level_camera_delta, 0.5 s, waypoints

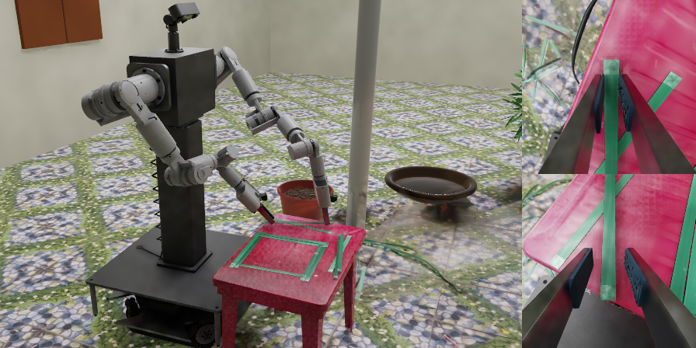R 39 868 1863, 66 75 2, 3 -1 -100, 32. L 260 877 1867, 19 98 1, 2 0 -100, 14. Camera 898, 0 34 94, 100 0 0

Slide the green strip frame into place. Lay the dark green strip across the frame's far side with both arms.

R500507500500500500474 L500500500500500500486
